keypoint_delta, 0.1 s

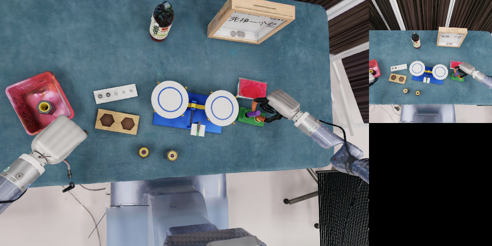R 469 808 80, -61 70 -37, -51 1 86, 17, tips -12 100 116, -26 122 138, -29 76 89, -43 78 74, -58 79 61. L -119 743 -17, 18 97 -18, 70 0 71, 0, tips 2 101 106, 25 107 138, 23 80 76, 40 82 68, 57 81 60. Camera 894, 25 97 5, 97 -25 0

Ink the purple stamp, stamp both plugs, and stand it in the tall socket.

R500506499491501515508500486t500500500 L500500500t500500500i500500500
